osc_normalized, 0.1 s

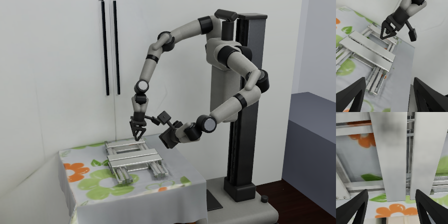R 460 -25 141, 17 0 -99, 10 99 2, 60. L 413 288 275, 10 -95 -30, -85 -24 46, 60. Camera 935 1688 919, -33 -88 -34, -94 35 0

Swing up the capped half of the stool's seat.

[0.000, 0.000, -0.033, -0.007, 0.001, 0.032, -0.36, 0.019, 0.002, 0.001, -0.024, 0.030, 0.034, -0.36]
